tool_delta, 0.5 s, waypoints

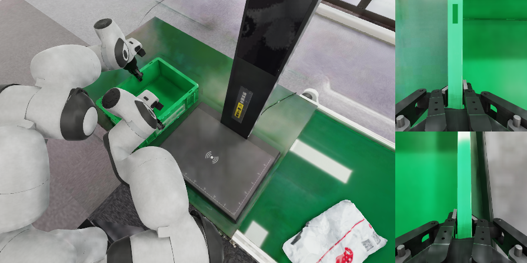R -178 790 459, 24 93 28, 74 1 -67, 7. L -301 789 723, 13 99 11, 74 -2 -67, 7. Camera 878, 0 89 46, 100 0 0

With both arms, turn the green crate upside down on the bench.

R504500492499500499493 L505495490502501499493
